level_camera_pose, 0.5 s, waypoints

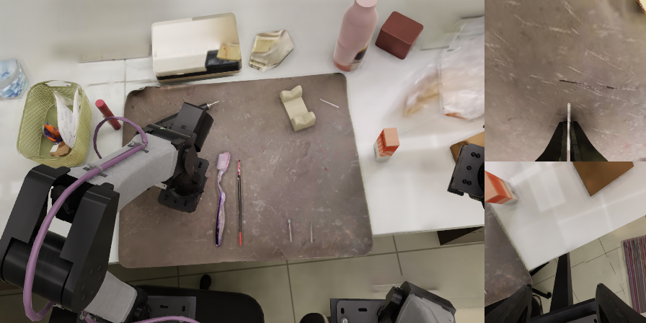R 317 647 197, 8 97 22, 93 0 -36, 46. L -144 844 240, 0 100 -1, 30 1 95, 2. Camera 861, -5 94 34, 100 5 0
R579662299508597522593500464046 L464711310500600499530501595002

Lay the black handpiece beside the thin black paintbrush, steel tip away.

L464709310500600499530501595001
